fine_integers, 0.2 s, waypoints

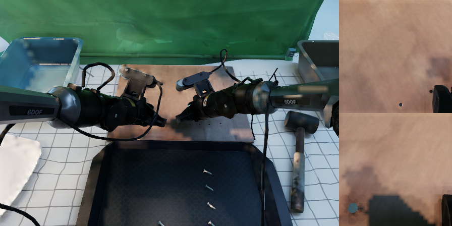R 472 -33 20, 56 30 -77, 49 -87 1, 0. L 421 84 71, 63 -31 -71, -46 -89 -1, 6. Camera 0 47 531, 67 -3 -74, -1 -100 3
47173,-3278,2015,-27269,-7133,-9757,0,42073,8419,7105,26821,-6520,11023,586

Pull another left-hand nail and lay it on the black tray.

47265,-3351,3204,-27606,-7233,-9089,0,39919,9492,7668,26745,-6534,11204,0
